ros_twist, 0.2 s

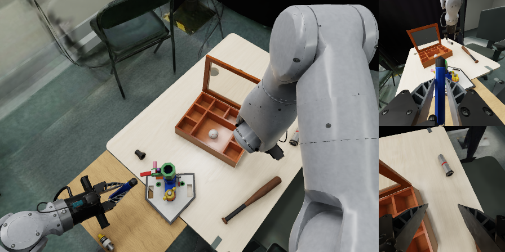R 279 -425 105, 2 -47 -88, -100 -5 1, 59. L 348 48 172, 11 -89 -44, -98 -3 -19, 20. Camera 91 -19 902, 41 -23 -88, -48 -88 0

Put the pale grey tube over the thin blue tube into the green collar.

right_twist: {linear: {x: -0.011, y: -0.126, z: -0.039}, angular: {x: -0.25, y: -0.13, z: 0.52}}
right_gripper: {position: 0.060}
left_twist: {linear: {x: 0.000, y: 0.000, z: 0.000}, angular: {x: 0.00, y: 0.00, z: 0.00}}
left_gripper: {position: 0.000}
